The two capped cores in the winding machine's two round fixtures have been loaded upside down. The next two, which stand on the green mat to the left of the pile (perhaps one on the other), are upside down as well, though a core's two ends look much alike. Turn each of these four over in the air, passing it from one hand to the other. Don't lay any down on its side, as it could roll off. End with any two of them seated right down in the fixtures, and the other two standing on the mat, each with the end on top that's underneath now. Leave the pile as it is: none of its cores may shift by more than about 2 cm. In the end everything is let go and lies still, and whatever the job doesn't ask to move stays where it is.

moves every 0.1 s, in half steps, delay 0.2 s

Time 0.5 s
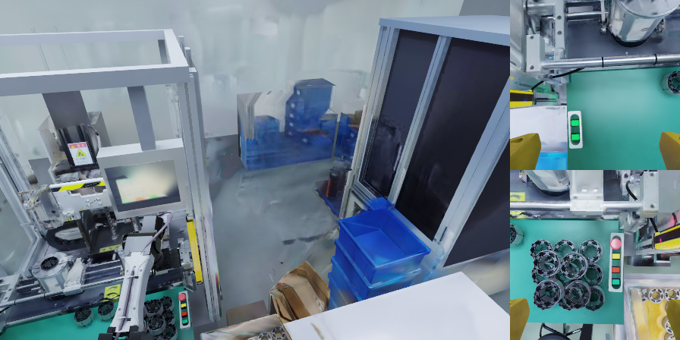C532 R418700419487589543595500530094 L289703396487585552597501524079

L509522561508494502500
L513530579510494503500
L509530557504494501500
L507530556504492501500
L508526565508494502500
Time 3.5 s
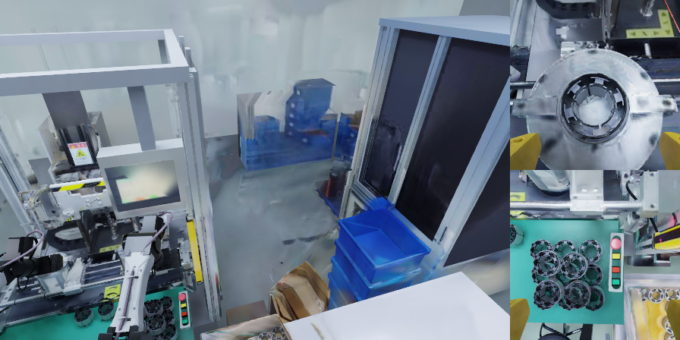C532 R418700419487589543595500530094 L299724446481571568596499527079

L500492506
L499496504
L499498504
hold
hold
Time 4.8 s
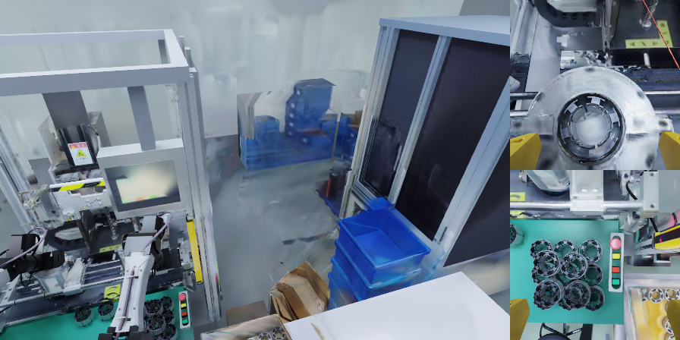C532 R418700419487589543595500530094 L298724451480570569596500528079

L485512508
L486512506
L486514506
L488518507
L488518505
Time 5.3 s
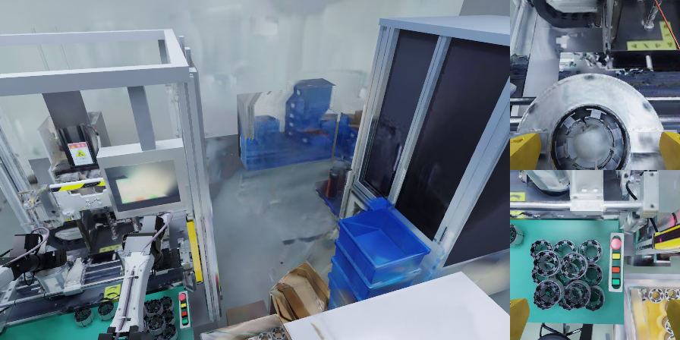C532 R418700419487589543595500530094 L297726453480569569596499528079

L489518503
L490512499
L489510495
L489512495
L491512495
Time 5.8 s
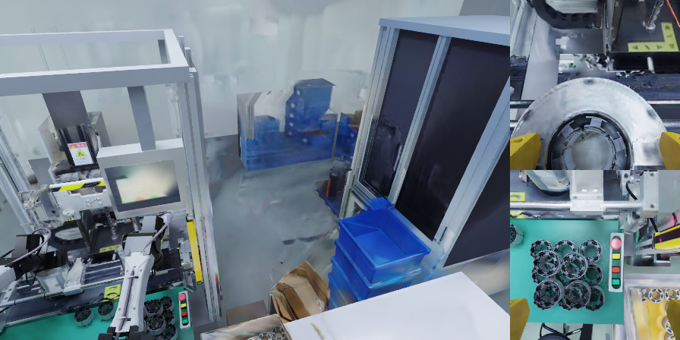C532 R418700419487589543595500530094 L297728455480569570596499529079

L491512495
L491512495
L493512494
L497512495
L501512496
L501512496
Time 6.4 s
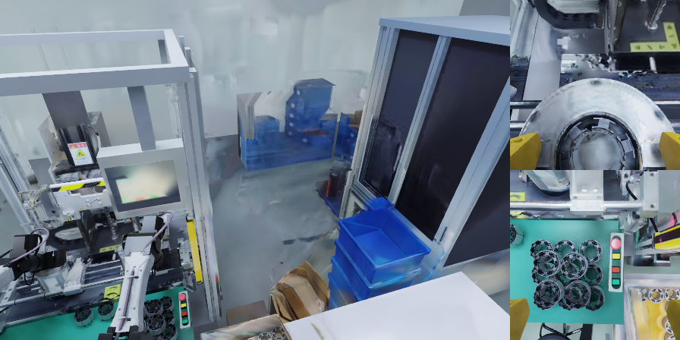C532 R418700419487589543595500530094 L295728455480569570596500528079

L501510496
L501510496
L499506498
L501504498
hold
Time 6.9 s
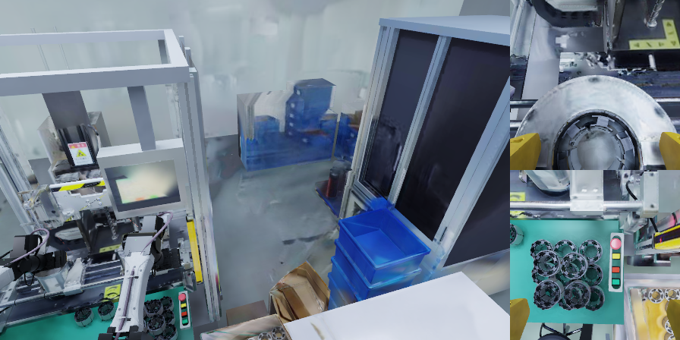C532 R418700419487589543595500530094 L296729454481570569596500527079

hold
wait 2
L500500500500500500460
L500500500500500500460
L502500501501500498460
L504500499501500498460
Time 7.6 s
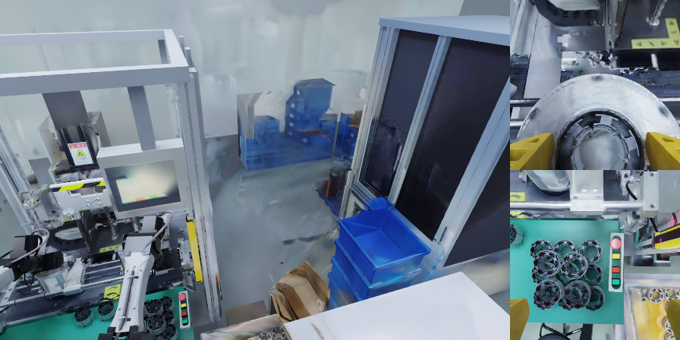C532 R418700419487589543595500530094 L295729454480570569596500528060

L502500499501500498460
L502490501502500499490
L504482501504500499490
L503468503508500500490
L501456502512500501490
L503442503516500501490
L503428503518500501490
L502414501522500502490
L502402501524500503490
L502394501527500501490
L502384501529500502490
L502386501529500502490
L502388501529500502490
L502394501528500504490
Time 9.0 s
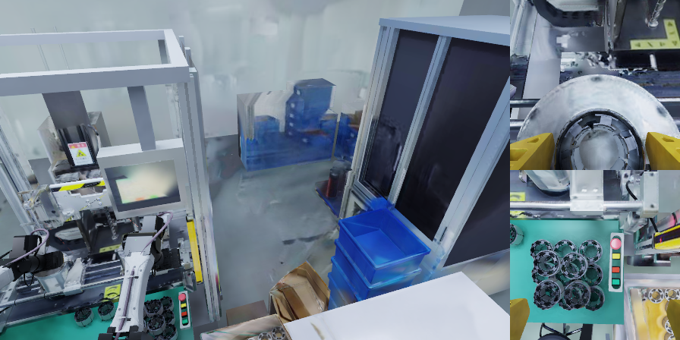C532 R418700419487589543595500530094 L295728454480569570596500528060

L502398501526500503490
L502400501526500503490
L502400501526500503490
L502406501524500503490
L502426501518500501490
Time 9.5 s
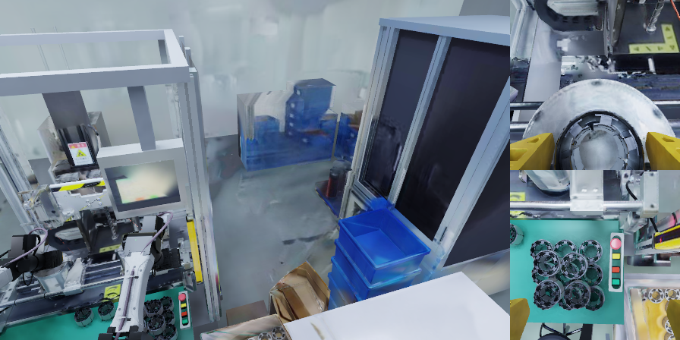C532 R418700419487589543595500530094 L295724454480566572596499528060

L501456502510500501490
L501490504
L501510504
L499514502
L499514502
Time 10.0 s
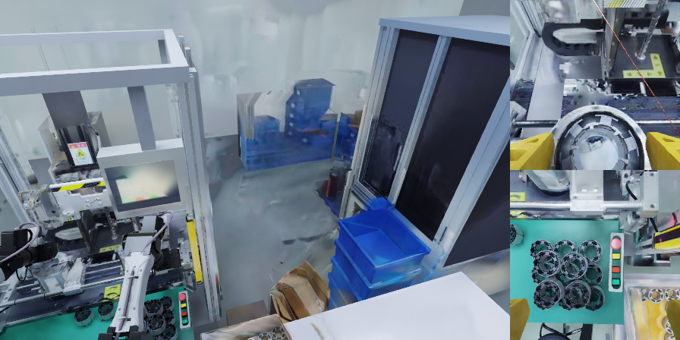C532 R418700419487589543595500530094 L295712454479559578596497527060

L499514502
L499514504
L499514504
L499514504
L499516504
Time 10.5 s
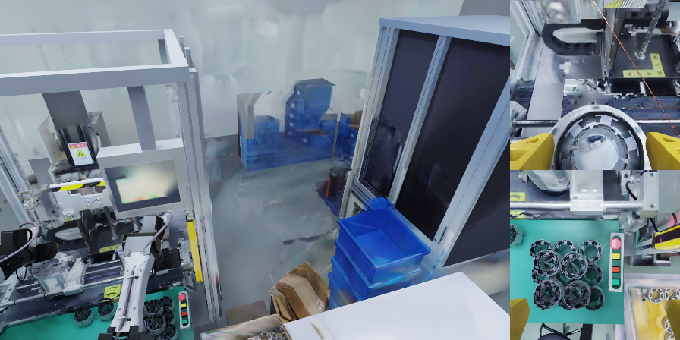C532 R418700419487589543595500530094 L295712454479559578596497527060

L499512502
L500506500
hold
hold
R494500500498500506500 L518498497501500496490
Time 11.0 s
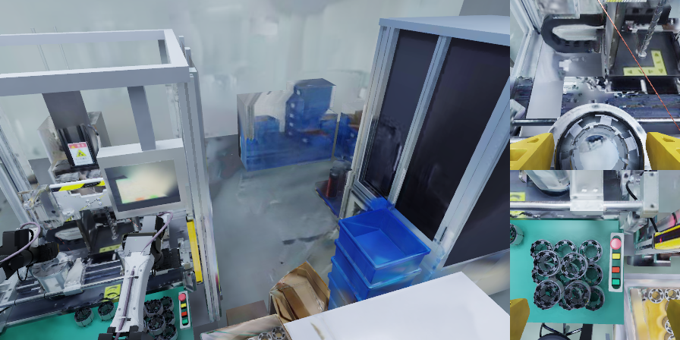C532 R418700419487589543595500530094 L295714454479560577596498528060

R486502498497500510500 L533494493502500494490
R470502497492498521500 L556490485504500487490
R457504496489498530500 L580484475506502481490
R457504498487498532500 L571482471506500481490
R448504500485500537500 L564478452508500471490
R438504497483498545500 L559474440511498462490
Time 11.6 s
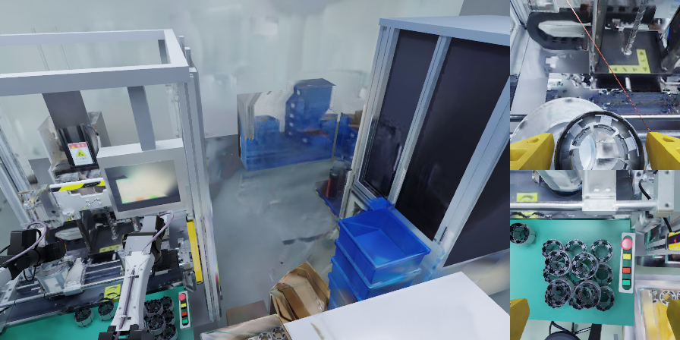C532 R413701418478589540594510532094 L306714454486561578596490526060

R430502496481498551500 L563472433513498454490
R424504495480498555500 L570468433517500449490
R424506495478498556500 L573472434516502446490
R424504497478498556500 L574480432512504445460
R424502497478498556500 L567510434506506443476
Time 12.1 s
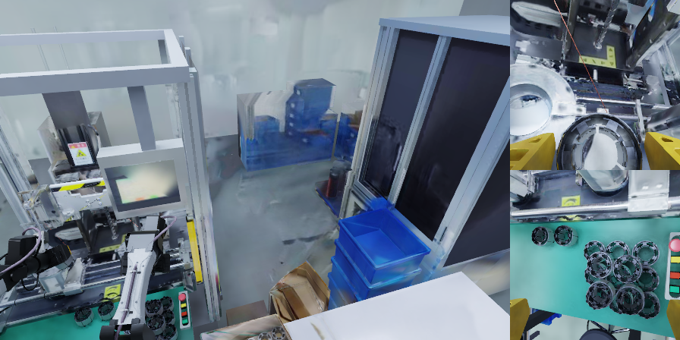C532 R403701418454584530588537531094 L317707444499554584590463524025

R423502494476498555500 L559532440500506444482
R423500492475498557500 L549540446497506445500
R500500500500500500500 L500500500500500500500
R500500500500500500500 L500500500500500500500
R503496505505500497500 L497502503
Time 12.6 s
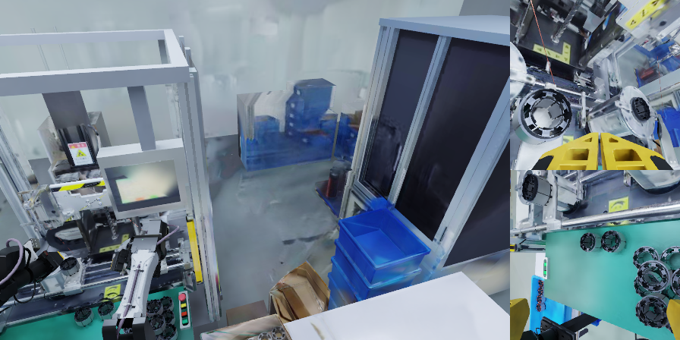C532 R393703418433571522575562525094 L327703436515543589575436518000

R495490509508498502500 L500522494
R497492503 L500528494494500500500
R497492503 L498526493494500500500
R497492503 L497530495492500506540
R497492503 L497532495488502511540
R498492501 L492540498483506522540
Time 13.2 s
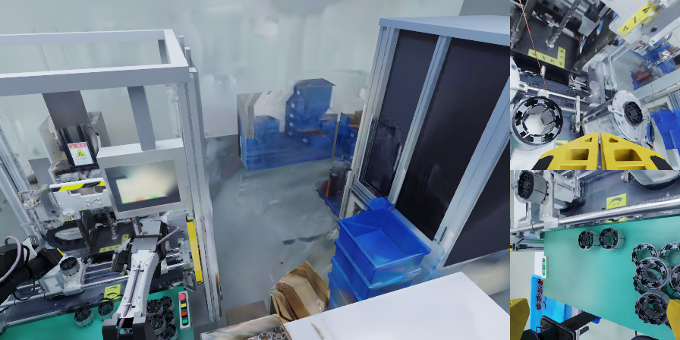C532 R393704418435573523576559526094 L326700438515541590576437516017

R498494501 L491542504480510534540
R498494501 L488538513479512542535
R498494499 L487540515478512546516
R498494499 L483540514477514550500
R498496499 L485540515477514550500
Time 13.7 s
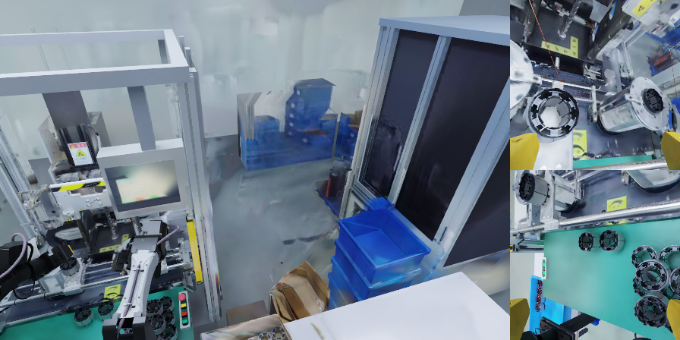C532 R393703418435572524576560526094 L325706438512554583585451519084

R498496499 L487538515477516550500
L488536513480514546500
L489532509483512539500
L488530507484510535500
L490530507484510533500
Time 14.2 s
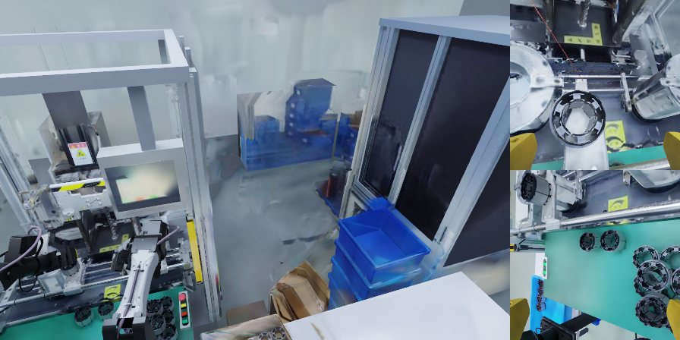C532 R393703418435572524576560526094 L323710440503566575596477517084

L490532507484510533500
L492534506483510530500
L493532504484508527500
L493524502488506519500
L496520501492504514500
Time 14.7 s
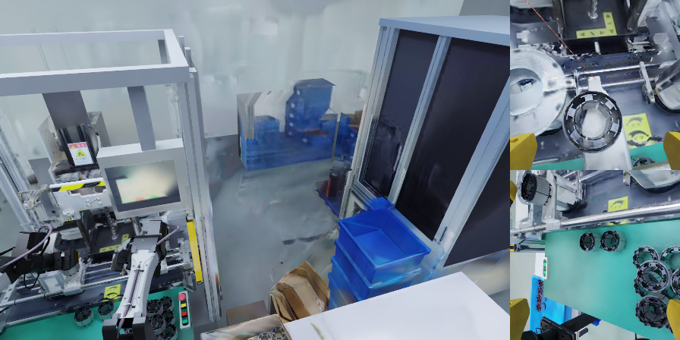C532 R393703418435572524576560527094 L322713441496572570599494513084

L498518499493502510500
L499520498494502507500
L501522498494502507500
L499522498494502505500
L499520498495500503500
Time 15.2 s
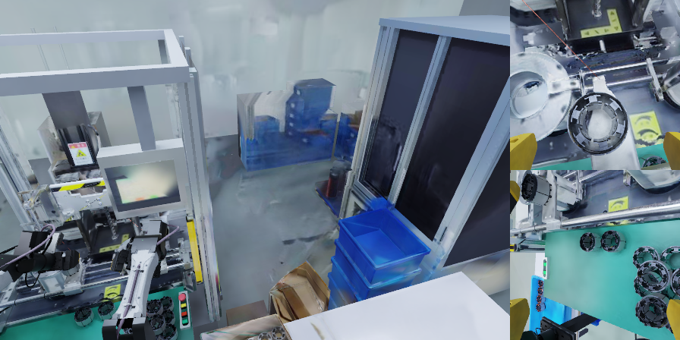C532 R393703418435572524576560527094 L321713442494572569599498511084

L499516498
L499514496
L501512496
L501512496
L501506498
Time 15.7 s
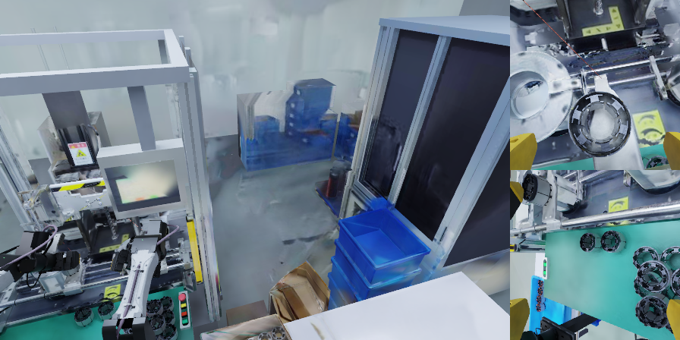C532 R393703418435572524576560527094 L321715442493573568599500511084

hold
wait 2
L500504508
L500510515
L497520524502500499500
L498520529
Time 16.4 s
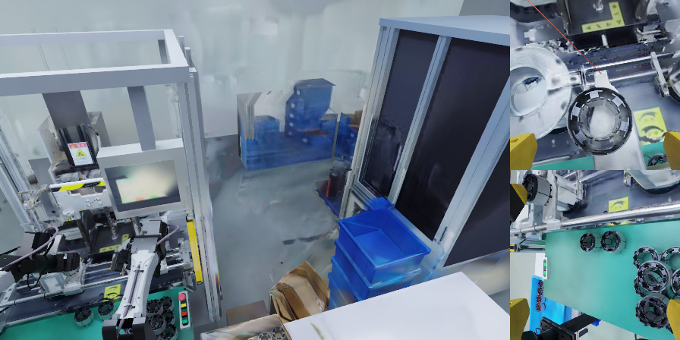C532 R393703418435572524576560527094 L321717442493574567599500511084

L495520524
L497520516
L497518510
L498516508
L498516506
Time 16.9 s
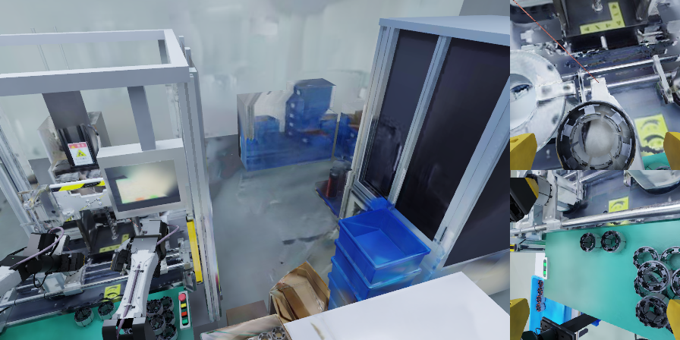C532 R393703418435572524576560527094 L322721446493573568599500511084

L498516506
L498516506
L498510506
L498504506
L499502504
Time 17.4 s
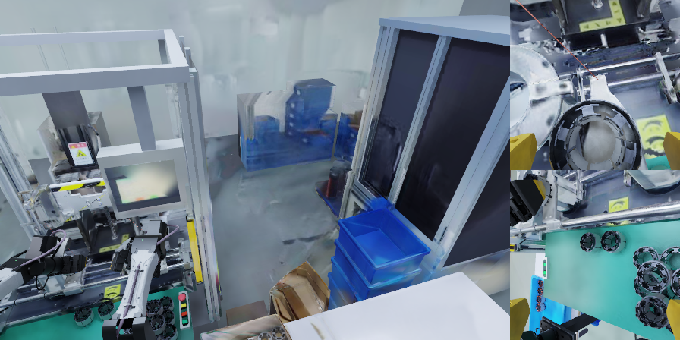C532 R393703418435572524576560527094 L322724446493573568599500511084

L499500504
L499500504
L499498504
L499498504
hold
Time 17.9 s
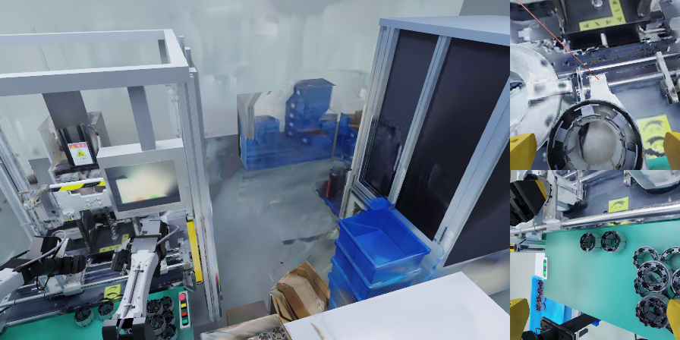C532 R393703418435572524576560527094 L322724446493573568599500511084

hold
hold
L498498501
L498498501
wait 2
R494500500496500505500 L499498502502500499460
R486500498495500511500 L498498501502500501460
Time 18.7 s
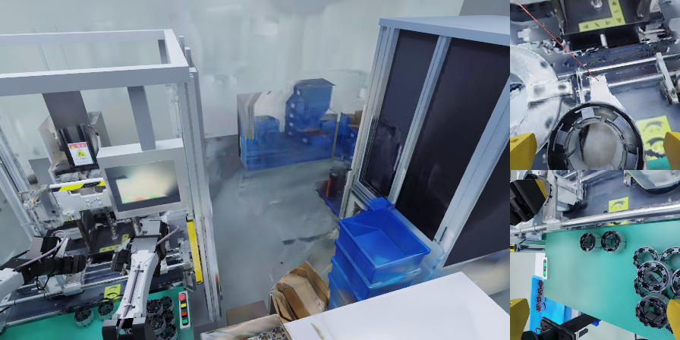C532 R393703418435572524576560527094 L321725447493573568599500511084

R468502497489498524500 L499492496502500501460
R452506492481498536500 L502484492504502499460
R440514483473496544500 L504466487507500496460
R436518477467496549500 L506450481512500493460
R434514475464496552500 L515442471514500479490
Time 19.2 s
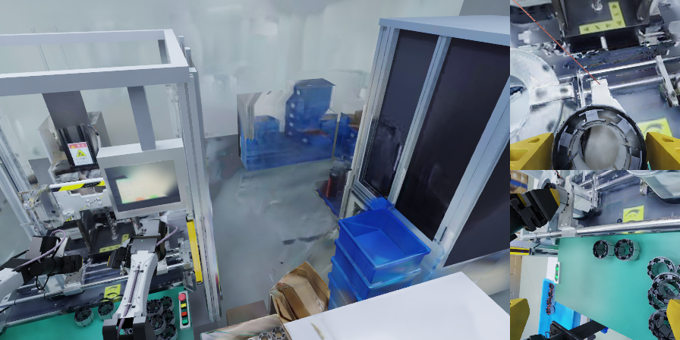C532 R387701420425562523566569528094 L321724447493572569599499511059

R436512471462496553500 L523434463516498467490
R436512469458494552500 L532430461517496455490
R439514468454494551500 L536428461518494447490
R441516466452494551500 L538426461519494443490
R444520465446494549500 L540426462519494441490
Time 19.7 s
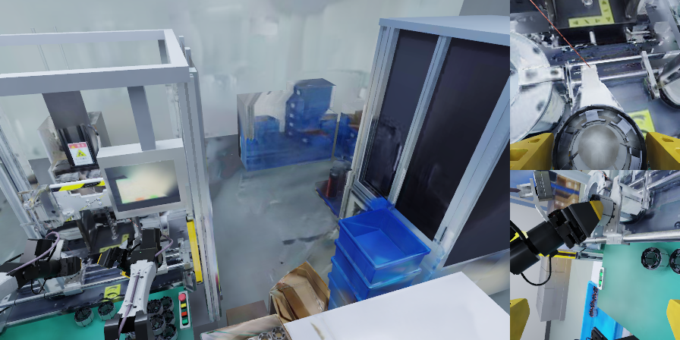C532 R374701420408535516539588527094 L324723442504572569598483512059

R446526464439492547500 L541426460519494441490
R449534467431490543500 L541426460517494440490
R464544473429492529500 L539428459517494440490
R475554485429494517500 L538432461520494439490
R487558500439498503500 L535438460520494439490
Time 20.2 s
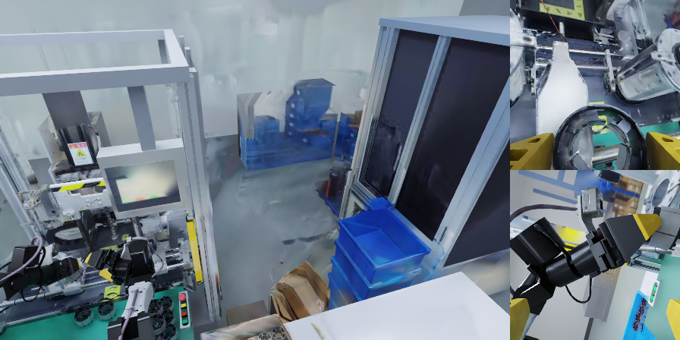C532 R362696416400501507503597525094 L331719435523564573586452515059

R494552505455502497500 L533440459517496440490
R499544504470502497500 L531442459515496440490
R499542504478502496500 L533442459515496440490
R501542504480502496500 L531442457515496440490
R501540504483502495500 L531444457515498440490
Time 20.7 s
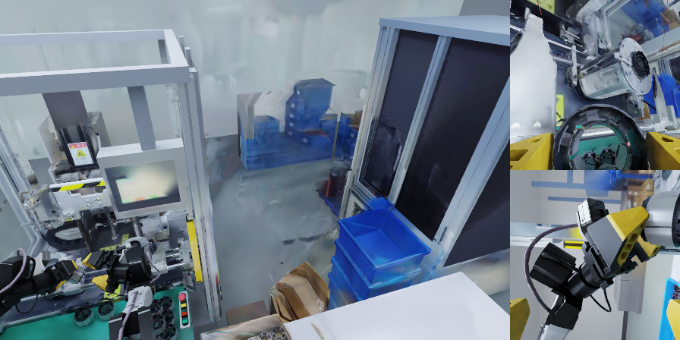C532 R361698415400498505499600506094 L336717430538547580564425514059

R501534504487502496500 L531446457513498439490
R501520504492502498500 L529448456513498439490
R501510504 L529450458511498441490
R501504504 L528450460509500446490
L524452467508500457490
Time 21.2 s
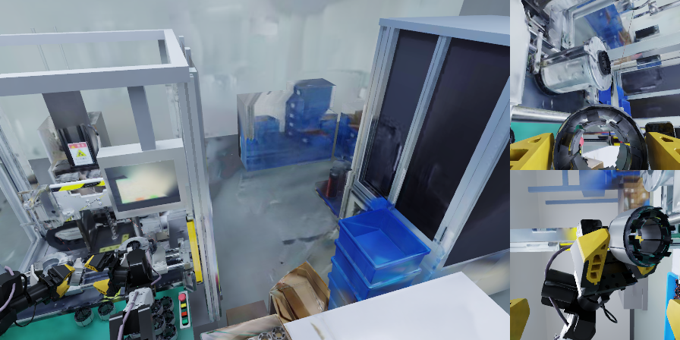C532 R361702415400501505501600499094 L340714424546525585535407509059

L525452470509502461490
L525452472512502466490
L523452471512500466490
L520454475511500470490
L515454477510498474490
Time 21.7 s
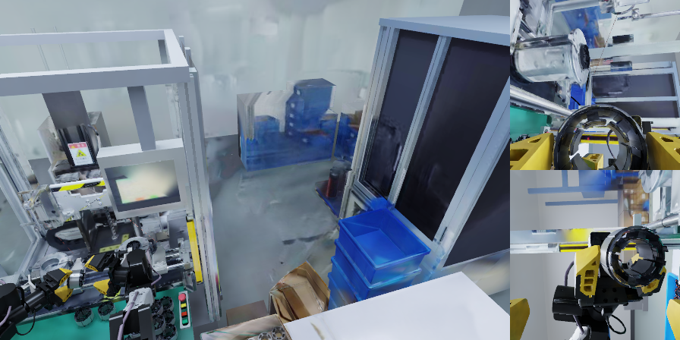C532 R361703415400501505501600498094 L343713421549513586513401507059

L512454479512498474490
L509452482512498481490
L506456485510498486490
L503454488511498491490
L503454488512500493490
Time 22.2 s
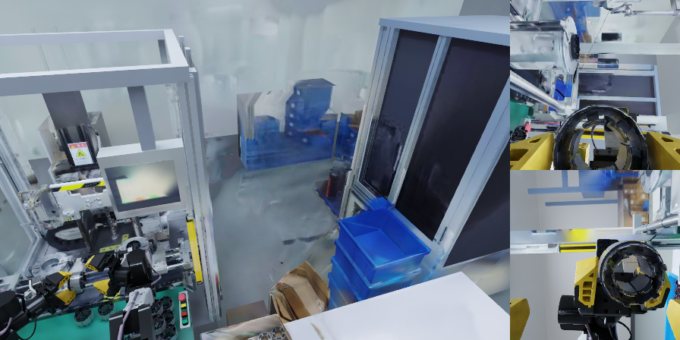C532 R361703415400501505501600498094 L345713419550508586502400508059

L505452489514500496490
L505452489514500496490
L505460491512500495490
L501474496507500498490
L500490500
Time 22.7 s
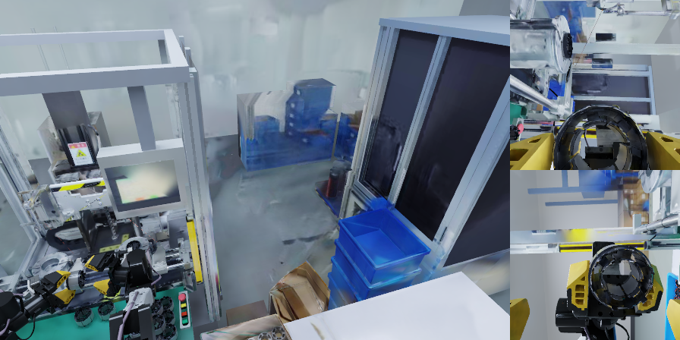C532 R361703415400501505501600498094 L345708417550503587500400503059

L501496502
L499496502
L502496501
L500496500
L500496500
L499496502
L499494502
L500494500
L500494500
L500492500
L499494502
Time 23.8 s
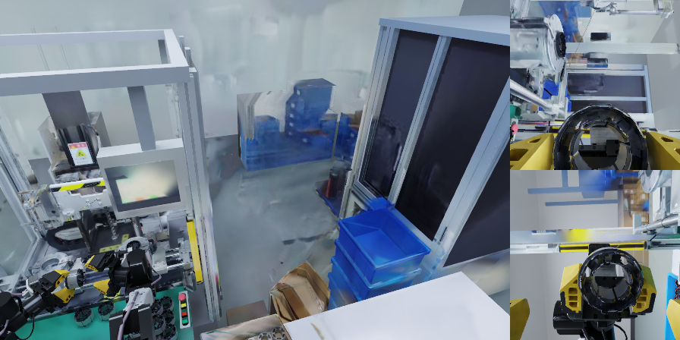C532 R361703415400501505501600498094 L345708417550502587499400503059

L499494502
L499494502
L499496502
hold
hold
hold
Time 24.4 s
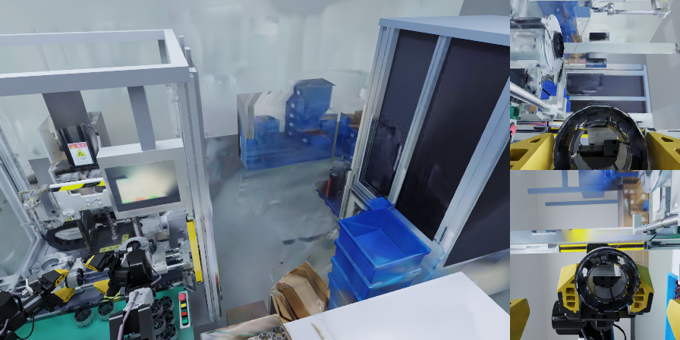C532 R361703415400501505501600498094 L345707417550502587499400502059

R494502500
R487506500
R477508502
R470508502
R470504502
R475500501
R477494500
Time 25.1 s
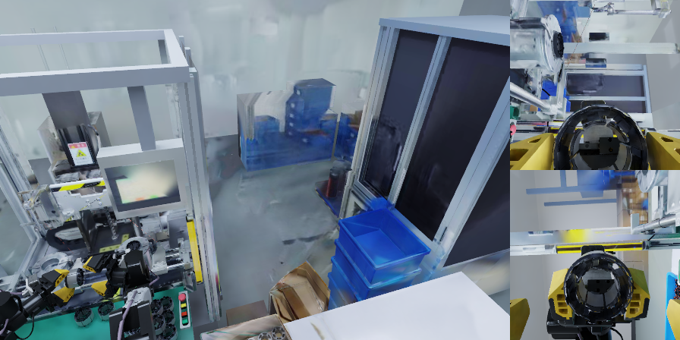C532 R357705416400502505501600497094 L345707417550502587499400502059

R478492498
R480490498
R482490499
R484488499506500502500
R485488500506500502500
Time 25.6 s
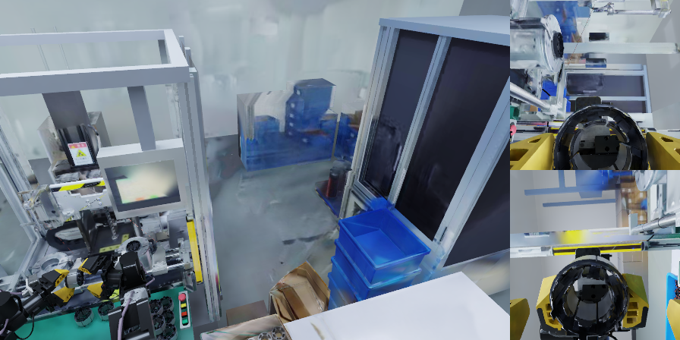C532 R354706415400502505502600496094 L345707417550502587500400502059

R489486501506500502500
R491484502506500502500
R494484500506500502500
R494484500507500504500
R494484500508498502500
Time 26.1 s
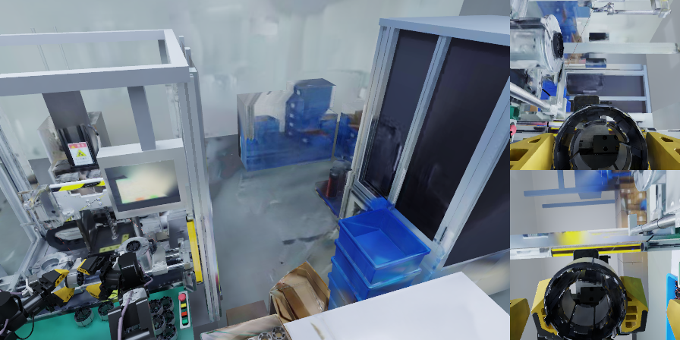C532 R353707415400502506502600496094 L345707417550502587500400502059

R494486500
R496488501
R498488501
R499490502
R499494502
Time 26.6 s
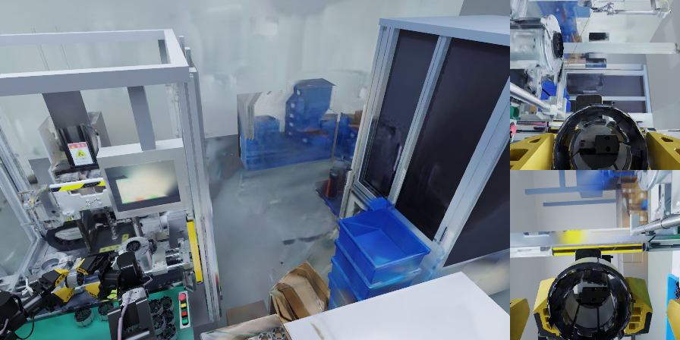C532 R352705415400501505501600498094 L345707417550502587500400502059

hold
hold
hold
hold
R500500500498500501460
